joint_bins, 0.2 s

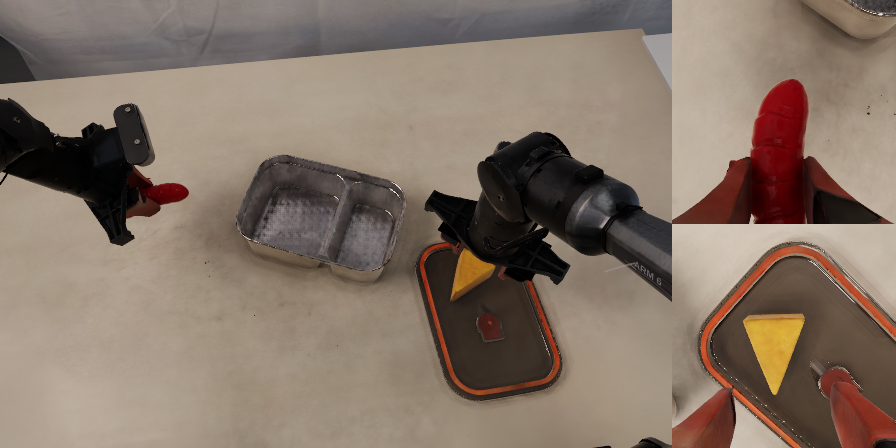R joints 21 89 -52 -8 53 63, 271 -241 113, 14 -10 -98, -67 -74 -2, 53. L joints -5 114 -78 -31 49 90, 419 175 95, 21 -39 -90, -96 -25 -11, 26. Camera -14 -24 717, 50 -6 -86, -13 -99 0

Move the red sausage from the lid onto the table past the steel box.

130 129 127 129 129 132 138 139 129 136 125 127 139 0
